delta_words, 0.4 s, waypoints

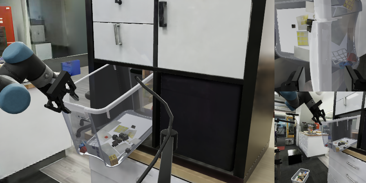R -246 333 969, 40 75 54, -44 67 -60, 48. Camera 570, 0 28 96, 100 0 0

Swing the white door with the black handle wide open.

R left 18 up 35 near 27 tipaway 0 open 1
